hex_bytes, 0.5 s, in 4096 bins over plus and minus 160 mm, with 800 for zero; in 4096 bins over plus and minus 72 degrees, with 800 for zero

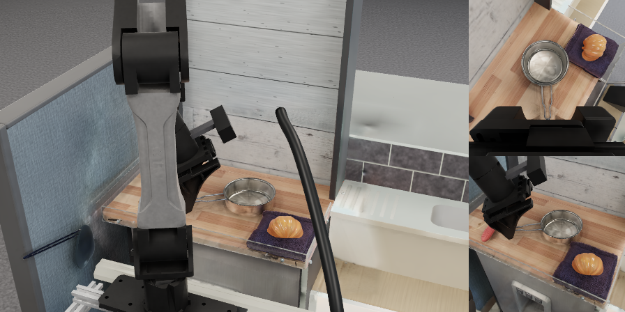R -91 625 947, 41 91 5, 18 -3 -98, 32. Camera 647, 0 49 87, 100 0 0

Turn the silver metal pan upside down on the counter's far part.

83B80681A8048057F7A28
